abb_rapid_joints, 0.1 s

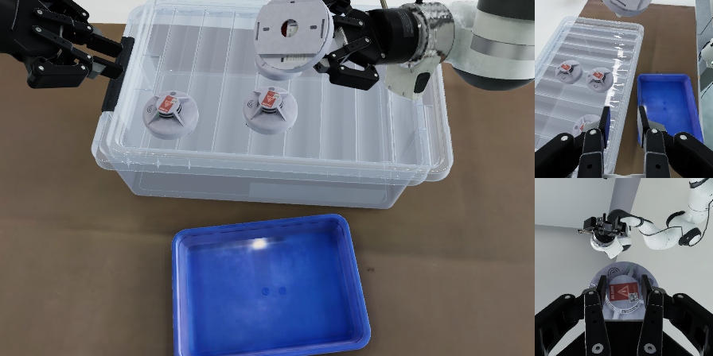R joints 33 14 -20 -106 102 70 47, 465 10 443, -41 87 28, -90 -34 -27, 45. L joints -23 -38 14 -128 -39 108 78, 411 233 459, 19 -73 -65, -98 -22 -5, 32. Camera 1 13 910, 50 4 -87, 7 -100 -1
T_ROB_R: MoveAbsJ [32.5,14.3,-19.9,-106.3,102.5,69.9,46.6], vmax, fine, tool0;
T_ROB_R: g_MoveTo 44.6;
T_ROB_L: MoveAbsJ [-23.5,-37.8,14.1,-127.7,-39.3,108.4,78.3], vmax, fine, tool0;
T_ROB_L: g_MoveTo 32.2;

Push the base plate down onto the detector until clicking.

T_ROB_R: MoveAbsJ [33.6,14.5,-20.6,-104.8,98.9,74.1,39.3], vmax, fine, tool0;
T_ROB_R: g_MoveTo 5.2;
T_ROB_L: MoveAbsJ [-21.7,-39.9,17.6,-127.5,-36.0,104.6,80.3], vmax, fine, tool0;
T_ROB_L: g_MoveTo 32.1;
